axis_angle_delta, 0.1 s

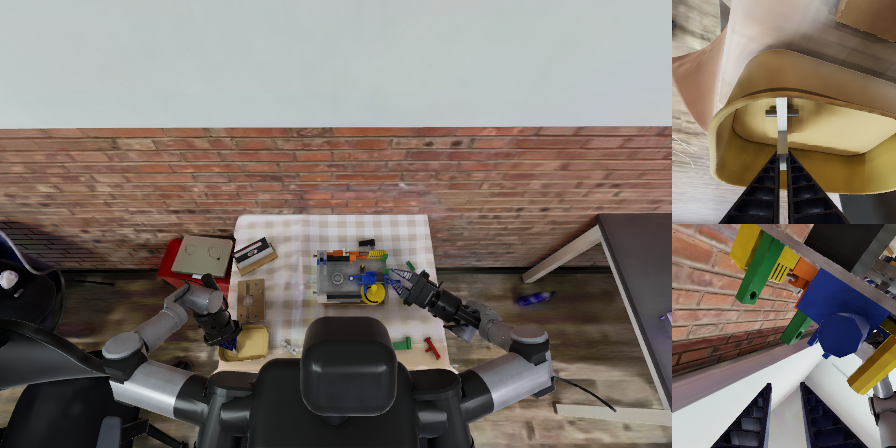R 369 -178 250, 54 84 7, -69 49 -53, 26. L 171 352 41, -36 -16 -92, 40 -92 0, 8. Camera 25 -4 1296, 45 0 -89, -1 -100 0

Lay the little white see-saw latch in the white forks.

right position: 0.0 0.0 0.0; rotation: 0.12 0.60 -0.80 0.1; gripper: 2.7
left position: 0.0 0.0 0.9; rotation: -0.69 -0.29 -0.66 0.1; gripper: 0.0
